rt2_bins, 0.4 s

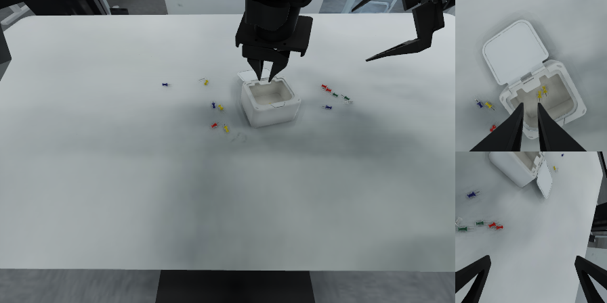R 606 -254 111, 13 74 -66, 61 47 64, 99. L 515 -46 80, 20 -6 -98, -27 -96 0, 16. Base. Camera 216 23 288, 51 1 -86, 1 -100 -1

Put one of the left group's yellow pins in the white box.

0 128 128 128 128 128 128 0 145 166 128 125 129 143 214 128 128 128
